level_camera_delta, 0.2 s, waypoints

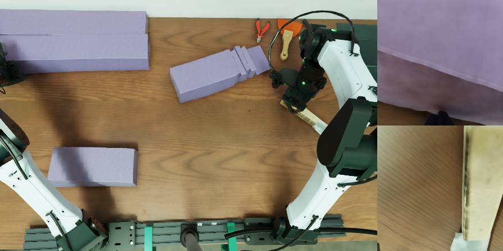R 360 688 310, 21 96 -20, 69 1 73, 71. L -551 760 433, -17 83 53, 95 -1 31, 0. Camera 785, 3 95 32, 100 -4 0

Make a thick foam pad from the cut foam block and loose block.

R533504502492496492501 L500500500499499501500
